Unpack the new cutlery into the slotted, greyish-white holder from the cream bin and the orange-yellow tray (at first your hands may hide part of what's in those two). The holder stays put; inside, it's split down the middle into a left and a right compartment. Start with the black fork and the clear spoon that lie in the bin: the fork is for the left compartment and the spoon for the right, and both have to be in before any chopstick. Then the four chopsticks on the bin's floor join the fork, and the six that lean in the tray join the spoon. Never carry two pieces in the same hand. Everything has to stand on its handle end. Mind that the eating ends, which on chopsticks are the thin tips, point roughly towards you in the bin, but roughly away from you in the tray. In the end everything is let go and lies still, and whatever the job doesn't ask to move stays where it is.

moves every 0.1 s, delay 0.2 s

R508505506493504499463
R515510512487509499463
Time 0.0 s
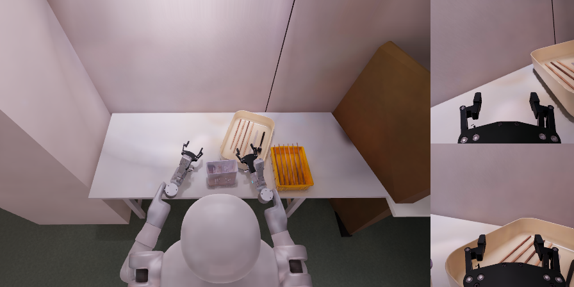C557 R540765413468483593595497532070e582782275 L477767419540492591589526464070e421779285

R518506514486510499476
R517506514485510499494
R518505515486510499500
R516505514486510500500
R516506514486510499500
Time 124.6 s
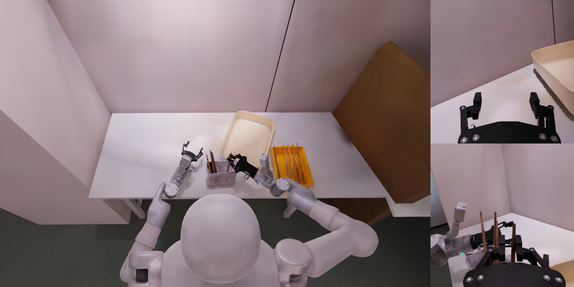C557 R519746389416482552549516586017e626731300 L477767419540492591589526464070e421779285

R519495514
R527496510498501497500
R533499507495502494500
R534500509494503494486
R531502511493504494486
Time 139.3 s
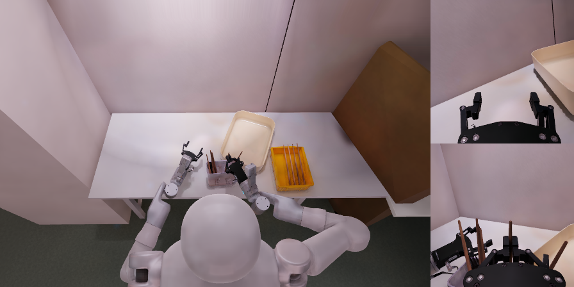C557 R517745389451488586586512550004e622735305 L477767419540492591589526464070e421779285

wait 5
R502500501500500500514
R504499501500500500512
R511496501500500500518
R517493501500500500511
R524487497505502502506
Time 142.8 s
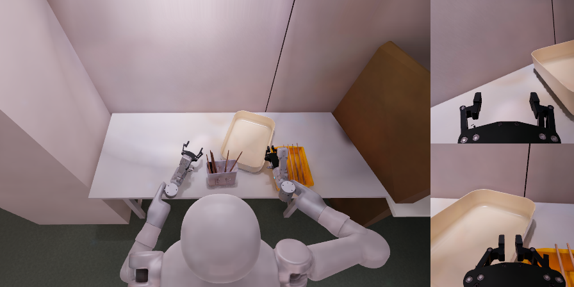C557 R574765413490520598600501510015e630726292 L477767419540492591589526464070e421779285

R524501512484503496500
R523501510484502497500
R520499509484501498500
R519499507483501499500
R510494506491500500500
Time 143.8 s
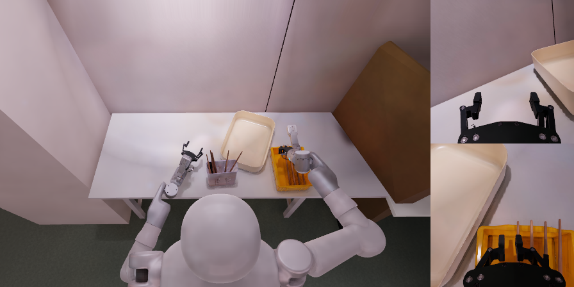C557 R593773418497571570600497507015e628721300 L477767419540492591589526464070e421779285

R506495502490500501500
R503495503494500501500
R503495502491500500500
R505498499486500500500
R502495502490500501500
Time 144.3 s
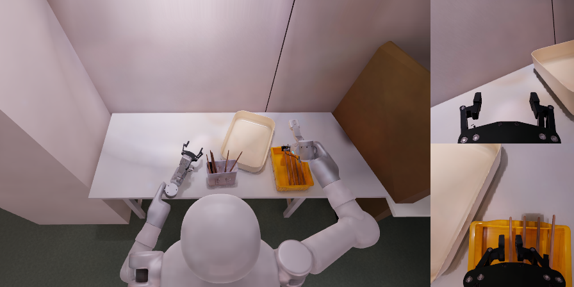C557 R596773417497583555600499508015e625720307 L477767419540492591589526464070e421779285

R500495503496500501500
R499496502e499494502
R499498501e501494500
R500497501
R500497501
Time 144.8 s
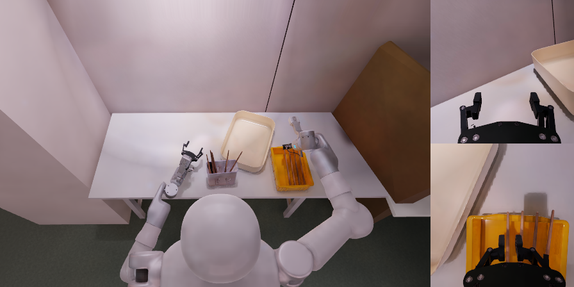C557 R597773417496589545600500508015e621718313 L477767419540492591589526464070e421779285

R500497501
R500498501
R501498501
hold
hold
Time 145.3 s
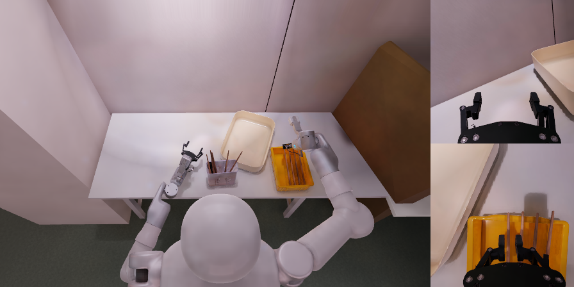C557 R597773417496589545600500508015e621717313 L477767419540492591589526464070e421779285

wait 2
R499513504
R498526508
R496533503
R497532499
R499523498e500498500
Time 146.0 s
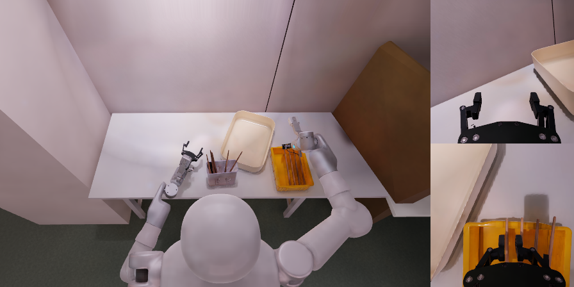C557 R598778420496589546600500508015e620718314 L477767419540492591589526464070e421779285

R499516498e500495501
R500505500500499499485
R499501500500499500485
R499500500500499500494
hold
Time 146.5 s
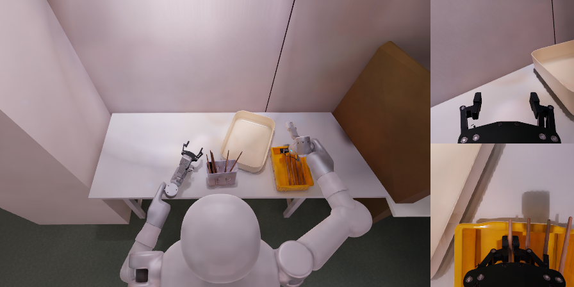C557 R597786419496589545600500508005e620719314 L477767419540492591589526464070e421779285

hold
hold
R500500501
hold
R498493504
R498485506
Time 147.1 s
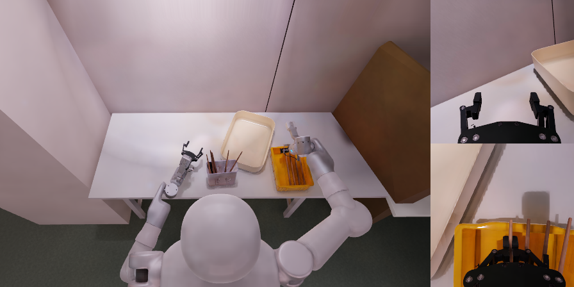C557 R597786420496589545600500509004e620718315 L477767419540492591589526464070e421779285

R498464509503500500498
R498446510505500501498e501478500
R497437508507500502498e504475495
R501436505508501501498
R501463502505500500498
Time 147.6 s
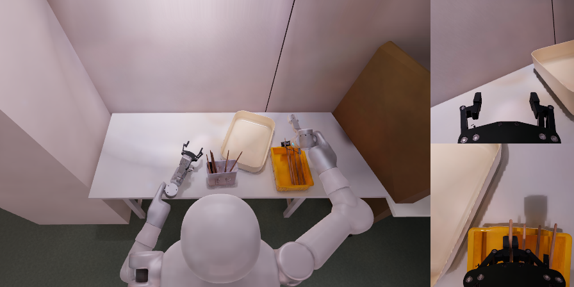C557 R596771422495587548600501509004e620714315 L477767419540492591589526464070e421779285

R500487502
hold
hold
hold
R487490493504497503498
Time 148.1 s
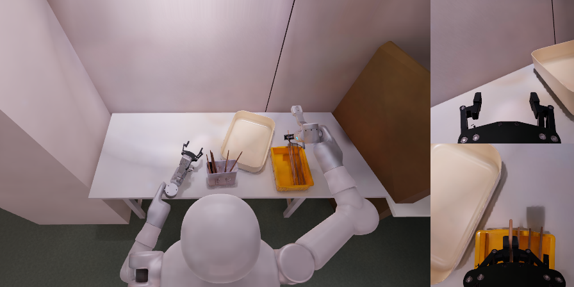C557 R597758423495585553600500509004e621709313 L477767419540492591589526464070e421779285

R474479486508494506498
R466471481511492507498
R463469479512491508498
R461468478512491508498
R461468478512491508498
R460468478512490508498
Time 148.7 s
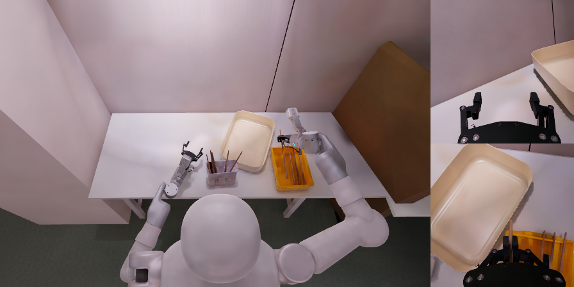C557 R581746416480573565597508522004e627710303 L477767419540492591589526464070e421779285

R461469478512491507498
R462469479512491507498
R461470478511491508498
R462470478511491508498
R460470477512491508498
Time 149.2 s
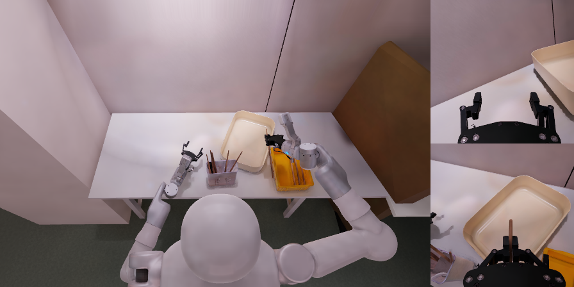C557 R559729406459553574590513541004e631710294 L477767419540492591589526464070e421779285

R461470478512491507498
R461471478511491507498
R461470478512491508498
R460470477512490507498
R463473479511491507498
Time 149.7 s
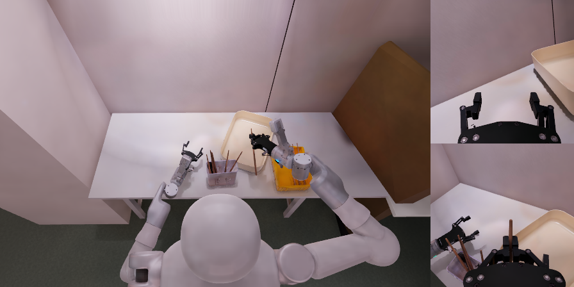C557 R538713396441529575580514558004e632711291 L477767419540492591589526464070e421779285

R464473480511491508498
R469478482511490507498
R473482485512490507498
R480487489511491508498
R483493491510490508498
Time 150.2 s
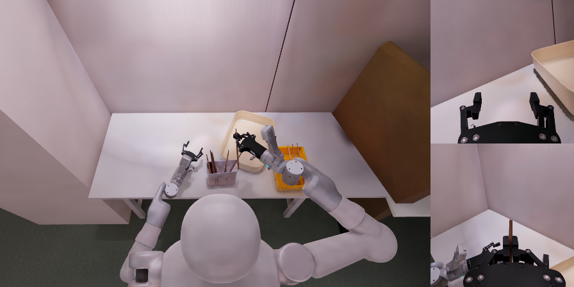C557 R521698386426504568568508573004e631711294 L477767419540492591589526464070e421779285

R490497495509492507498
R494500498508493506498
R497501499504496503498e498509504
R499503501e499507502
hold
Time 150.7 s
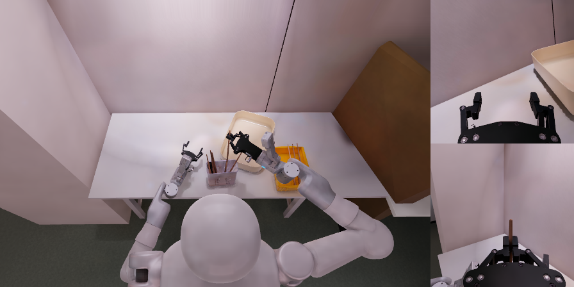C557 R514694383418483555555500583004e630714297 L477767419540492591589526464070e421779285

hold
hold
hold
R501515502
R501530503498500501498
R501529503497500501498
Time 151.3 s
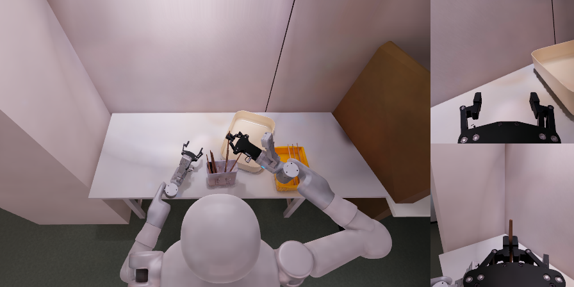C557 R514695383418483554555500584004e630716297 L477767419540492591589526464070e421779285

R502529503497502501498
R503533503498504502498
R502540502497504501498
R501527500497502501498
R500525500497505501498
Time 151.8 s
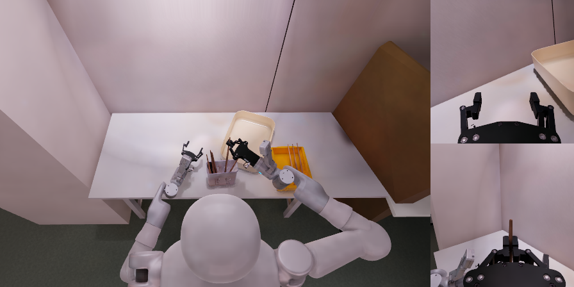C557 R515710385420482558558503581004e630719297 L477767419540492591589526464070e421779285

R501531502498509501498
R500539500497508501498
R500540500496509501498
R500539501496511501498
R498529499497508501498e494518505
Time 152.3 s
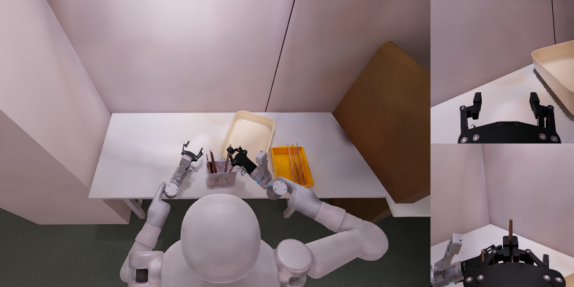C557 R517725387430483569569507572004e629723298 L477767419540492591589526464070e421779285

R498527499497509501498e493520505
R501529501496513501498
R498527498496510501498
R497522498497507500498
R498515499498505500498
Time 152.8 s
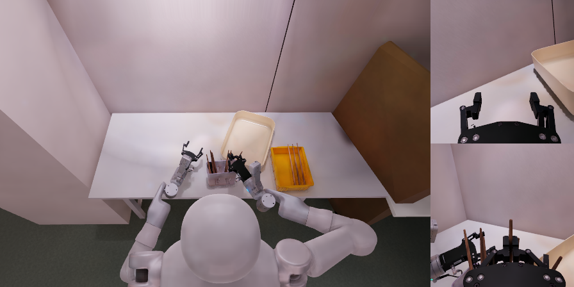C557 R518740388446486583583511555004e625732301 L477767419540492591589526464070e421779285

R499511499499503500498
R501506500499502500514
R503502500499501500513
R508496499500500500518
R514492499500500500510
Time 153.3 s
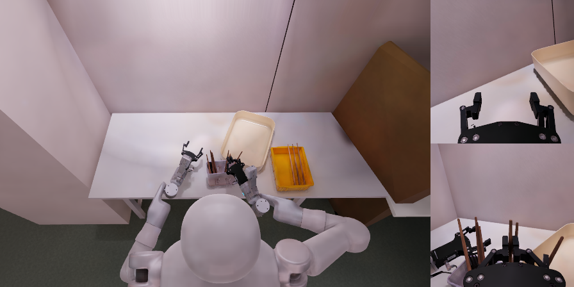C557 R518745388453487587587512549014e624734302 L477767419540492591589526464070e421779285

R517480497496500498506
R517470494492499496500
R523461501490498493492
R529460509487498491491
R530462513488499491494
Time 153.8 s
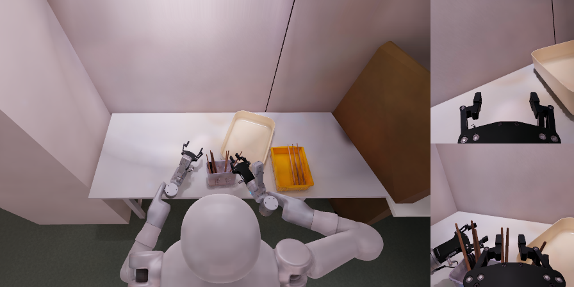C557 R525739386451500587586513549023e628727296 L477767419540492591589526464070e421779285

R527467513489498491500
R516479509495499495500
R507486505
R501498500
hold
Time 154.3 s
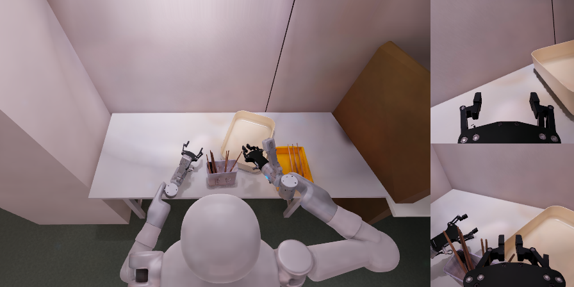C557 R536727390449523583586512549016e633716288 L477767419540492591589526464070e421779285

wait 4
R502503503499501499500e499500502
R509510513497502497500e498501506
R519519525494504495500e497501510
R530528535491505492500e496501513
R539536541488506491500e494500517
R547540543486508490500e493500520
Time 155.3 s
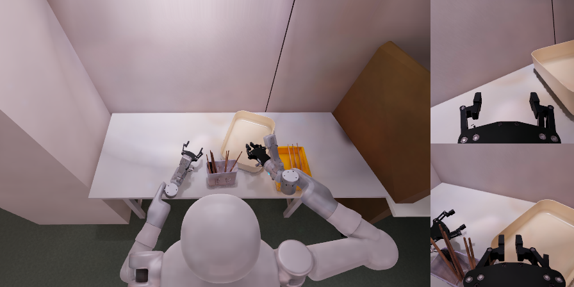C557 R542733397455532583589510545016e632716290 L477767419540492591589526464070e421779285

R553544541483509489500e491499522
R557544536482509490500e490498523
R560541529481509491500e490496522
R561538522481510491500e489495522
R558532515482510492500e489495521
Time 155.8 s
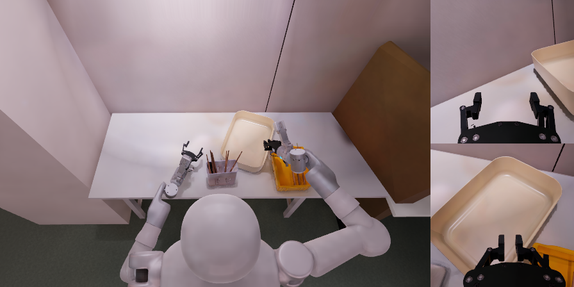C557 R570756415475563573596505529016e629716300 L477767419540492591589526464070e421779285

R552526508483509494500e489494519
R546519503484508496500e490494516
R537512499487507497500e491495514
R527507499491505497500e493496510
R515504499495503499500e496497506
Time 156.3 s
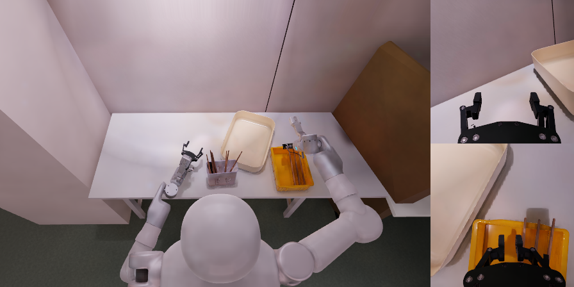C557 R598771418493586551599501513016e624713309 L477767419540492591589526464070e421779285

R505501501e498499503
hold
hold
hold
hold
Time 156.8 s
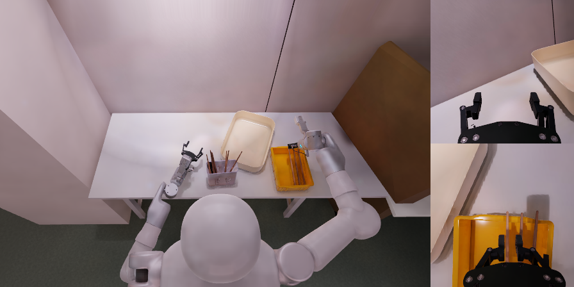C557 R604772418496589546600501509016e622713312 L477767419540492591589526464070e421779285

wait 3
R499513503
R498526507
R498532504
R500531500
R501523498e499498502
R501516498e499495502
R501504500500499499485
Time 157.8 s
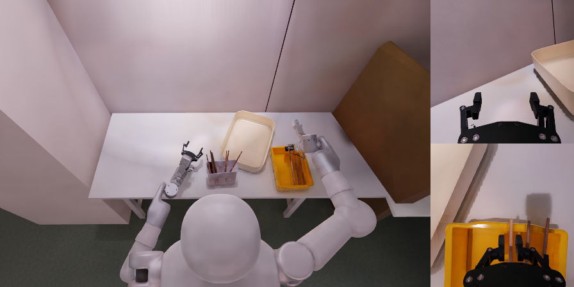C557 R603784420495589546600501509016e621715313 L477767419540492591589526464070e421779285

R500500501500499499485
R501499501500500499494
hold
hold
hold
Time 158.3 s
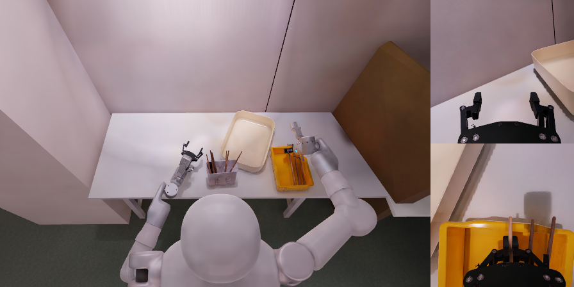C557 R603786419495589545600500510004e621714314 L477767419540492591589526464070e421779285

hold
R501500501
R500493504
R499485506
R498464509503500501497
R498446511505500501497
R499437509507500501497e504476493
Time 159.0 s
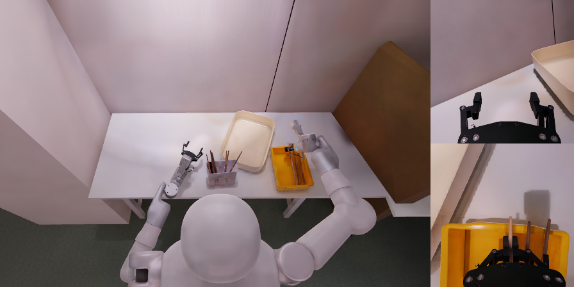C557 R603782421496589545600500509004e620712315 L477767419540492591589526464070e421779285

R500437505508500501497e506475489
R503461502505500500497
R502487501
hold
hold
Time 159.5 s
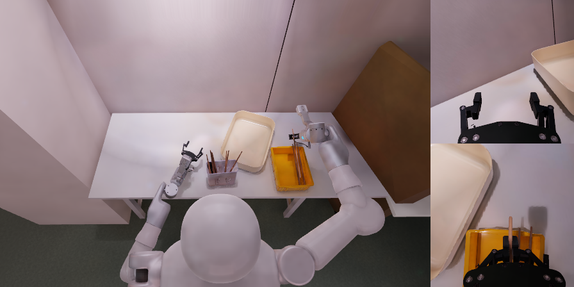C557 R602758424495585553600500510004e622704312 L477767419540492591589526464070e421779285

hold
R487490493505497503497
R473479487509494505497
R464470482511492507497
R459467481512491508497
R459466480512491508497
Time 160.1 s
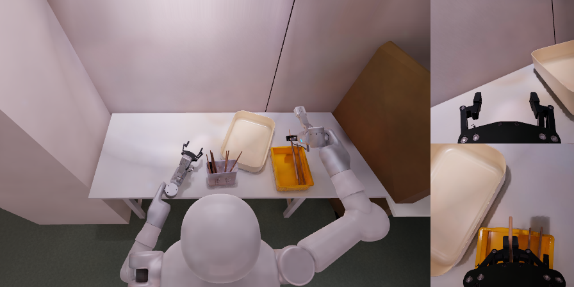C557 R595753420488580559599504516004e625705307 L477767419540492591589526464070e421779285

R459466480512491508497
R459466480512491508497
R459467480512491508497
R458467480512491508497
R458467479512491508497
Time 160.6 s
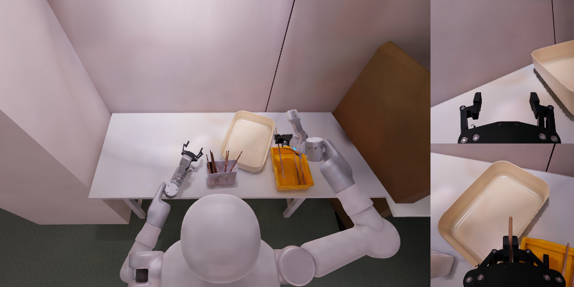C557 R573737411467562571594512533004e630706295 L477767419540492591589526464070e421779285

R458466479512491508497
R459467479512491508497
R459467479513490508497
R459468479512490507497
R459469479511491507497
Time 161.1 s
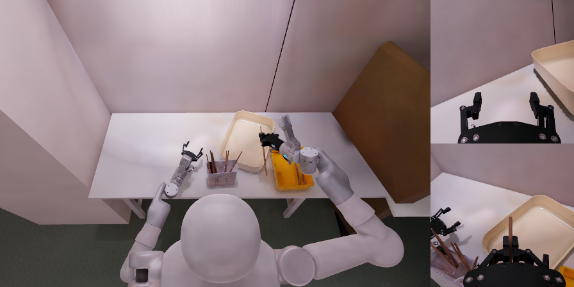C557 R550719401447539575585515551004e632707290 L477767419540492591589526464070e421779285

R458468479512491508497
R459471480512490508497
R462474481512490507497
R467478484512491507497
R471481485511491507497
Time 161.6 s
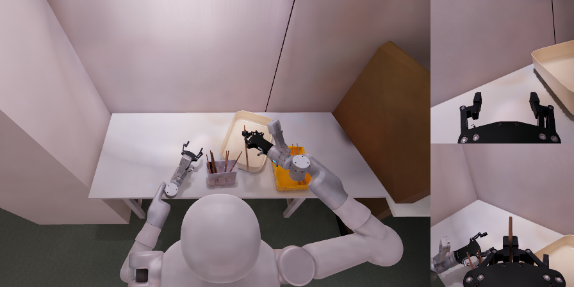C557 R530703392432514572573512567004e632707291 L477767419540492591589526464070e421779285

R478487488510490507497
R483491491511490507497
R490497496510492507497
R493499498508493506497
R497502500504496503497
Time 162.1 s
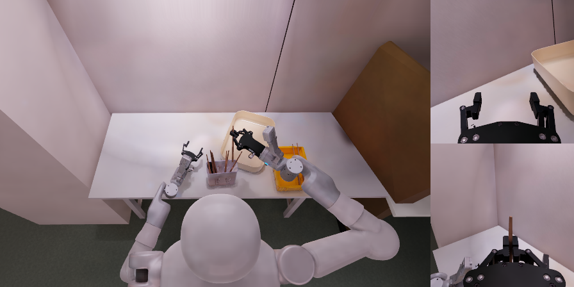C557 R518693386420489559559503581004e631708295 L477767419540492591589526464070e421779285

R499503501
hold
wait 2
R500516501499500501497
R500530501
R500530501
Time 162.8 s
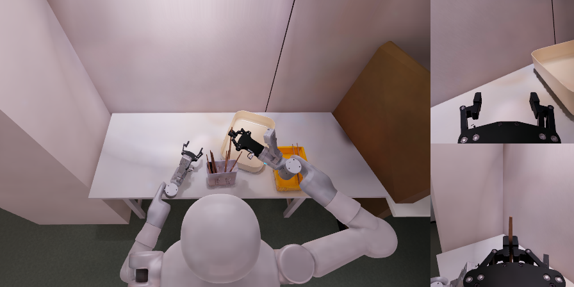C557 R516694386418482554555500584004e630710297 L477767419540492591589526464070e421779285

R500529501497502501497
R501533502497504501497
R500539501497504501497
R500527500498503501497
R499527500498505500497
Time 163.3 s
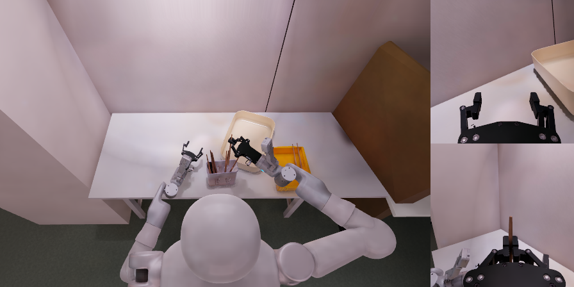C557 R517709387420482558558503581004e630713297 L477767419540492591589526464070e421779285

R500531501498508500497
R499539500497508501497
R499525499498505501497
R498526499497506500497
R500530501498510500497
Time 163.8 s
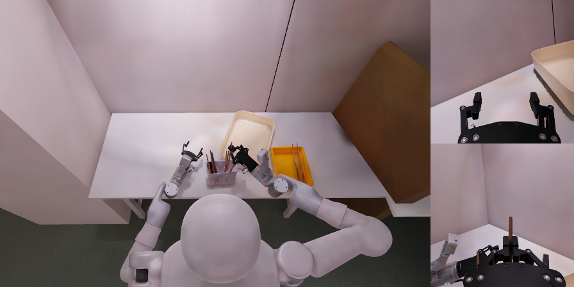C557 R518726388428484568568506573004e629717300 L477767419540492591589526464070e421779285

R498530499497508501497
R498528499497509501497
R499529500498513500497
R497528498498511500497
R496523497498507500497
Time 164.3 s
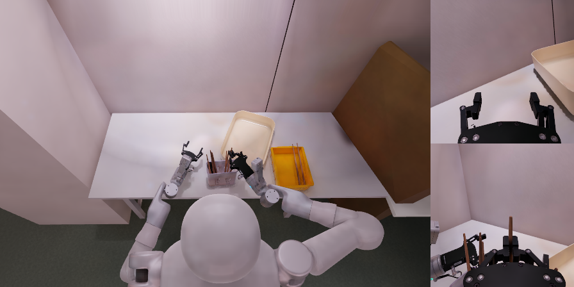C557 R519739390445485582582507557004e625722305 L477767419540492591589526464070e421779285

R499515499498505500497
R499511500498503500497
R501505500499502500514
R503502501500501500512
R509496500500500500518
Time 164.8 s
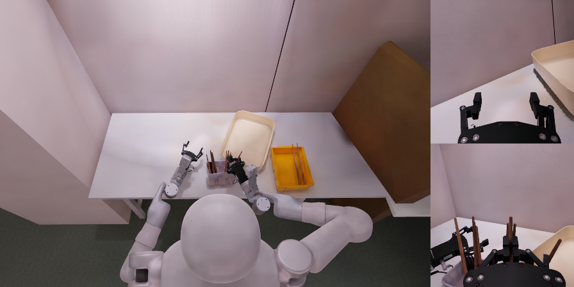C557 R518746389452487587587509549006e623726309 L477767419540492591589526464070e421779285

R515491500500500500511
R518479498496500498506
R517471495492500495500
R523460501490500493491
R529459509488499491491
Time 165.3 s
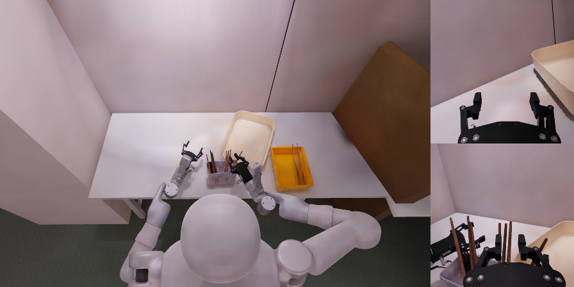C557 R523743388451494587586510549024e626722303 L477767419540492591589526464070e421779285

R531460514488499491494
R528466514488499491500
R516477510495500495500
R506486505
R501497501
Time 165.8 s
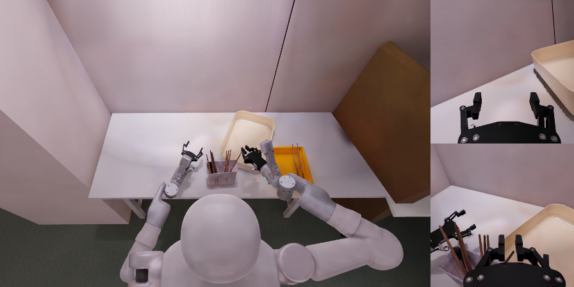C557 R536730391450524583586509549015e633712289 L477767419540492591589526464070e421779285

R501498500
hold
R503501503e500500500
R509506511498502498500e499500503
R518514521496503494500e498500507
R525521529494504492500e497499510
R533528535492505491500e496499513
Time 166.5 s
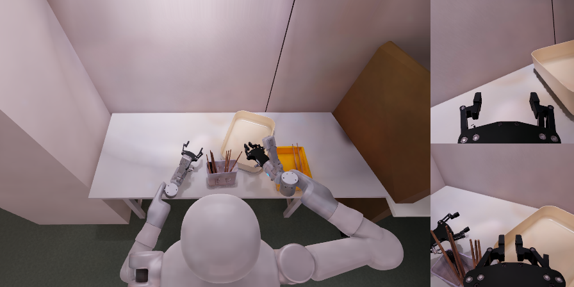C557 R539730395452527584588508548015e633711290 L477767419540492591589526464070e421779285

R541532538490506490500e495499515
R549535539488507489500e494499516
R555538536485508489500e493499518
R559539532484509490500e492499518
R560537526483509492500e491499518
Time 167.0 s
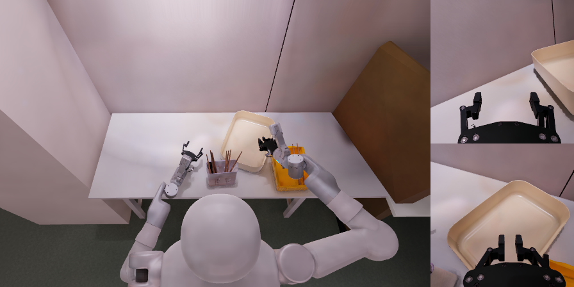C557 R561746412468550580593500538015e630711296 L477767419540492591589526464070e421779285

R561536518482509493500e491500518
R559532511482510494500e491500517
R553528505483510496500e491500516
R545523500485509498500e491500514
R539519496486508498500e492500512
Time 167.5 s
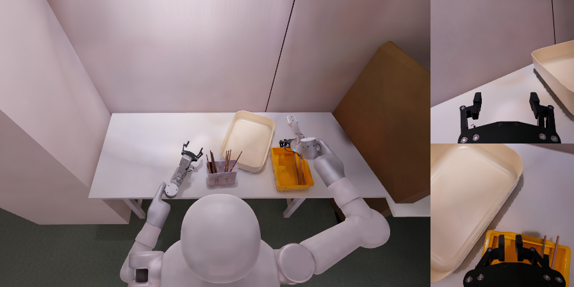C557 R593764421488577562598498522015e626710305 L477767419540492591589526464070e421779285

R531515495488507499500e493500510
R521510496492505500500e495500508
R512506497495503500500e497500504
R505504498e499500502
R500502499
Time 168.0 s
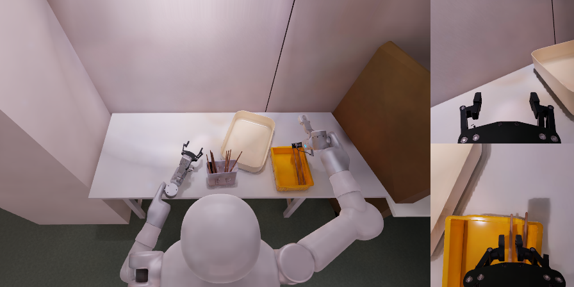C557 R609771418495588546599500510015e623710310 L477767419540492591589526464070e421779285

hold
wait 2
R499514504
R498526508
R499532504
R500531500
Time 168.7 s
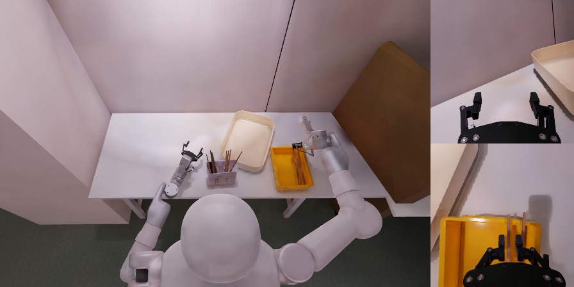C557 R609775419495589546600501509015e622711311 L477767419540492591589526464070e421779285

R501523498
R500515498e499497501
R500507500500500500485e499495501
R500500501501500499485
R499498502501500500494
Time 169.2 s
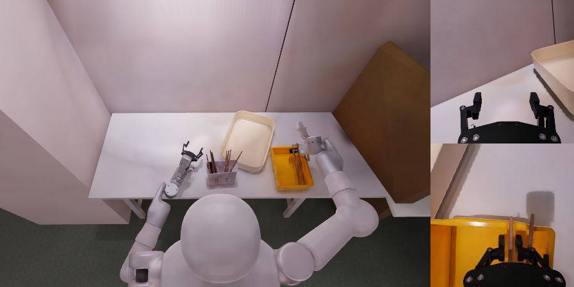C557 R609787419495589545600500509011e621713313 L477767419540492591589526464070e421779285

hold
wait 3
R500499501
R500492504
R499485507
R498464509502500500497
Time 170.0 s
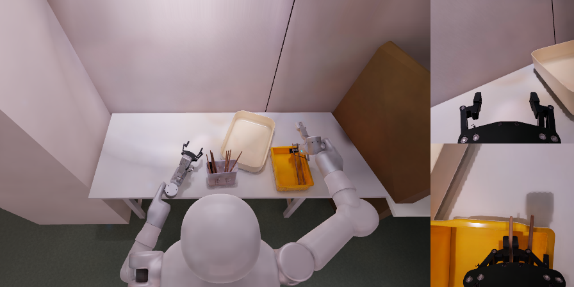C557 R609786420496589545600500509004e621712313 L477767419540492591589526464070e421779285

R498447510504500500497
R498437509507500501497e504476492
R499437504508500502497e506476488
R503461501505500500497
R501487500
